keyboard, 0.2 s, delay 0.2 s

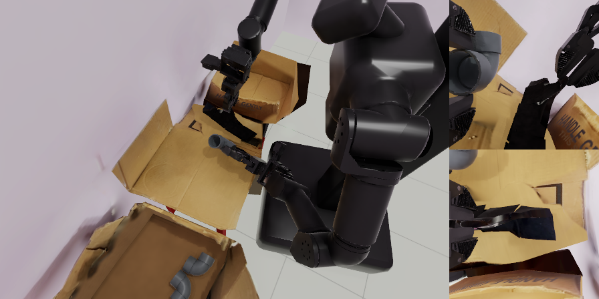R 21 803 690, -8 100 3, 51 1 86, 9. L 17 877 537, -76 10 64, 45 79 41, 58. Camera 1031, 0 86 52, 100 0 0

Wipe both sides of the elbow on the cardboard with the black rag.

R> x9 L> w1 k17 e2 j14 x41
